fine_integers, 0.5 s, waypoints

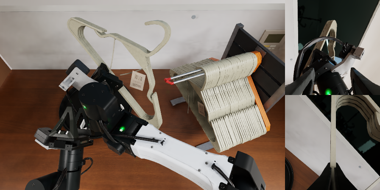R 378 118 400, 99 13 1, 8 -69 72, 5. L 245 176 369, 86 -6 51, -48 24 84, 52. Camera -7 -7 779, 60 2 -80, 1 -100 -1
37844,11846,40017,17252,8696,18396,538,24504,17559,36937,7319,8351,11690,5183

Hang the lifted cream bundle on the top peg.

37611,4027,29391,14041,9228,11563,0,24730,17438,35925,7561,8515,11772,5172
